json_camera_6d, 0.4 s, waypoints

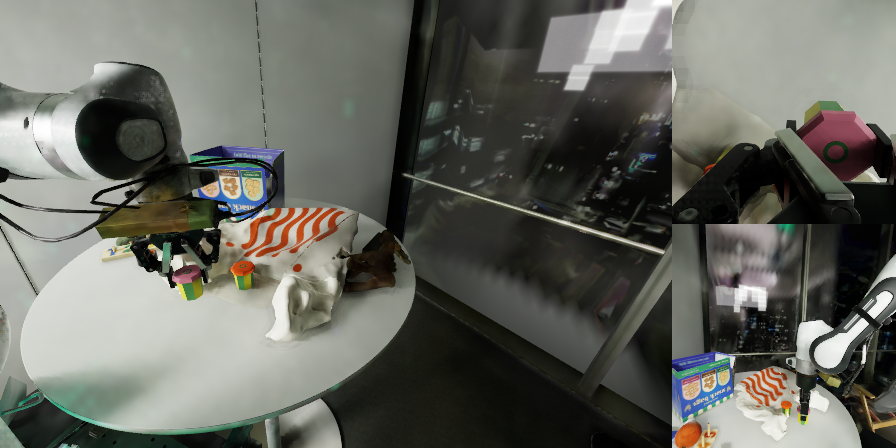R -278 105 522, -2 89 45, -96 11 -27, 52. Camera 426, 3 -90 -44
{"arm": {"position": [-0.278, 0.105, 0.522], "rotation": [0.292, 0.434, -0.852, -0.956, 0.114, -0.269], "gripper": 0.052}}

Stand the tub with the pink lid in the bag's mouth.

{"arm": {"position": [-0.213, 0.092, 0.537], "rotation": [0.740, 0.315, -0.594, -0.672, 0.305, -0.675], "gripper": 0.012}}
